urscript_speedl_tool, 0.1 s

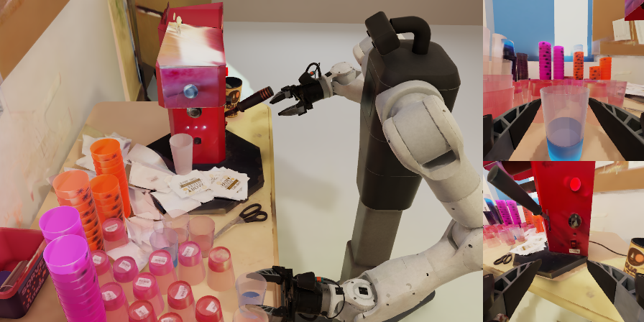R 125 811 1375, -91 25 -33, -34 1 94, 80. L 23 896 681, -99 -14 6, 6 0 100, 80. Camera 965, 0 60 80, 100 0 0

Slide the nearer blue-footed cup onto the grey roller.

speedl(in_tool([0.000, 0.000, 0.000, 0.00, 0.00, 0.00]), a=5) # right
rq_move(0) # right
speedl(in_tool([0.000, 0.000, 0.000, 0.00, 0.00, 0.00]), a=5) # left
rq_move(65) # left
